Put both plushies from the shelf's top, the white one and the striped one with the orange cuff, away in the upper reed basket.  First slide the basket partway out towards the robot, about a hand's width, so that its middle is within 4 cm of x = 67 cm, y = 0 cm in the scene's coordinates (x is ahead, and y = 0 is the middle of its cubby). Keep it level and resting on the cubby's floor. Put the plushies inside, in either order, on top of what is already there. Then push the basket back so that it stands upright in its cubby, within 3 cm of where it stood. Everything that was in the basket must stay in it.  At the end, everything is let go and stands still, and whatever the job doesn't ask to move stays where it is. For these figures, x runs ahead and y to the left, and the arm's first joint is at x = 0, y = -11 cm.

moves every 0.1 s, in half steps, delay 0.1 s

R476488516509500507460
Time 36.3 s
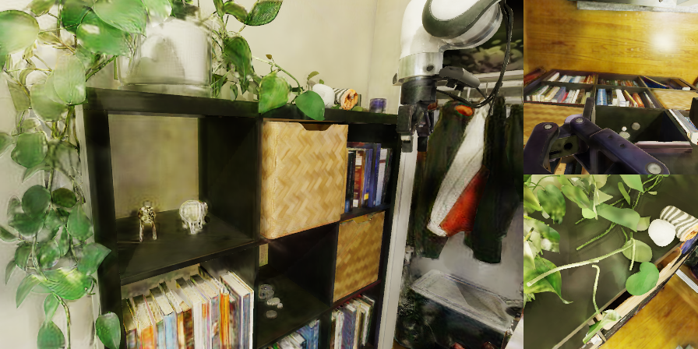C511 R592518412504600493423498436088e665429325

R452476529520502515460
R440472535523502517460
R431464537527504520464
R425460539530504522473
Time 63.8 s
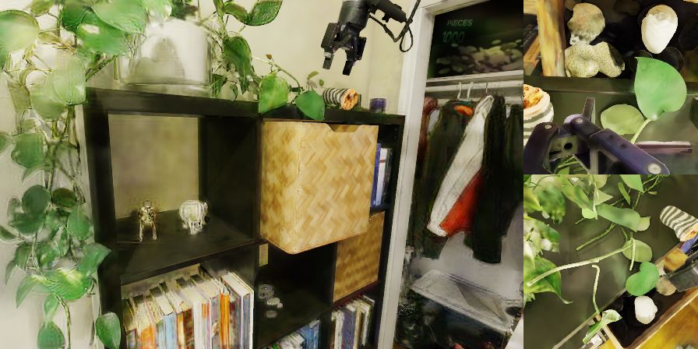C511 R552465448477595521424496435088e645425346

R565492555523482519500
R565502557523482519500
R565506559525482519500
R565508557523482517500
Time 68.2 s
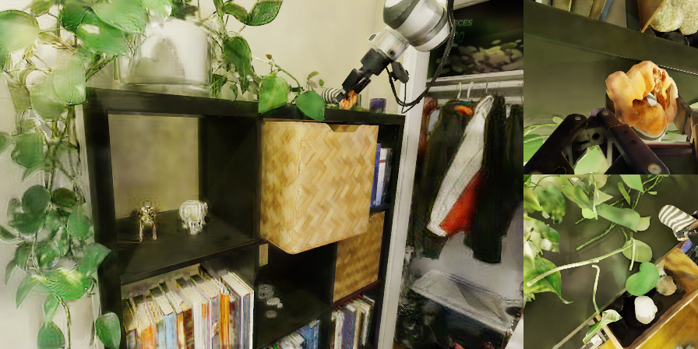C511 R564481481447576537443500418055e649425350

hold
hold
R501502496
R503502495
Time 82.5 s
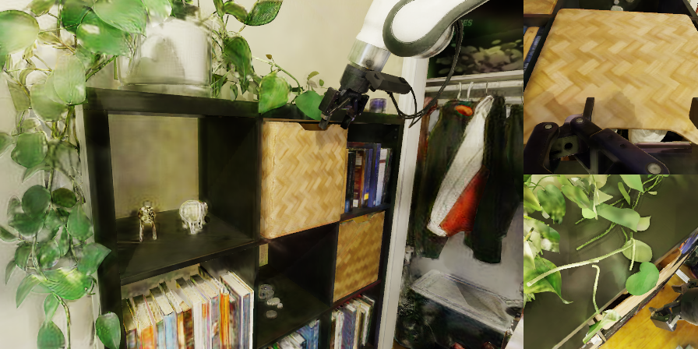C511 R548505439474589537419500441088e651425336

R496500503
R496500503
R496500503
R496500503
R496500503
R496500503
R496500503
R496500503
R496500503
R496500503
R496500503
R496500503
R496500503
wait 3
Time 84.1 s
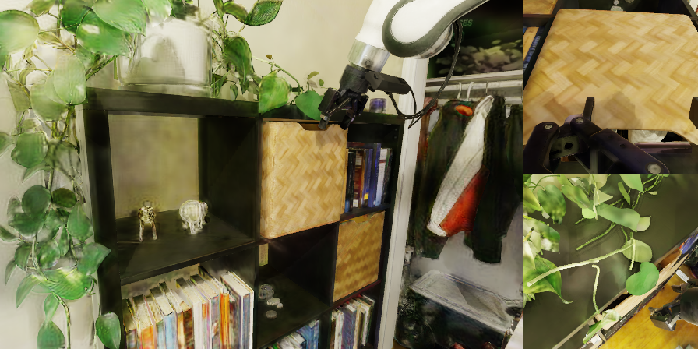C511 R547505439474589537419500441088e650425336

hold
hold
hold
hold
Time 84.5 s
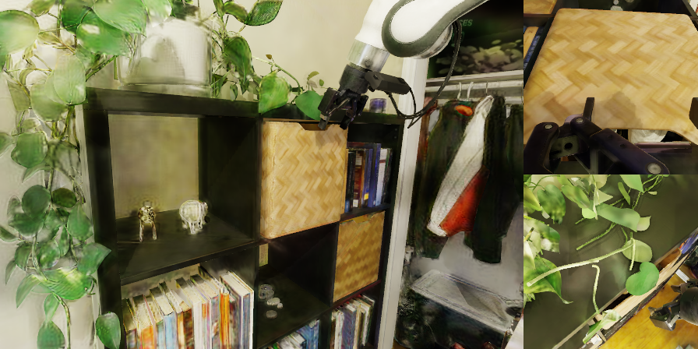C511 R547505439474589537419500441088e650425336

done
